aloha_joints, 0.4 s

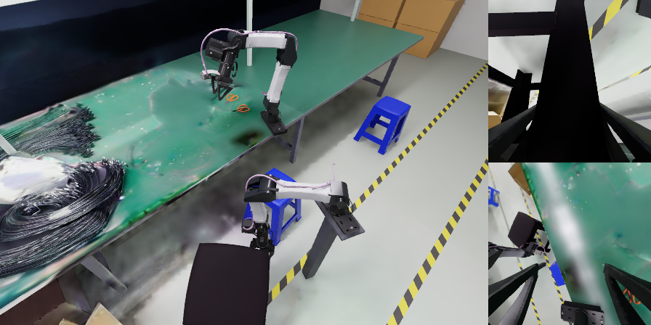R joints -5 77 84 -72 -12 0, 299 -300 287, 43 17 -89, 1 -98 -18, 90. L joints -29 185 83 7 -27 88, 278 240 -343, 16 42 -89, -88 47 6, 71. Camera 520 689 895, -23 -65 -73, -94 34 -1
[-0.511, 3.224, 1.453, 0.123, -0.463, 1.541, 0.79, -0.084, 1.339, 1.469, -1.260, -0.207, -0.002, 1.00]

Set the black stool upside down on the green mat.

[-0.499, 3.135, 1.438, 0.080, -0.423, 1.578, 0.35, -0.064, 1.353, 1.452, -1.223, -0.239, 0.038, 1.00]
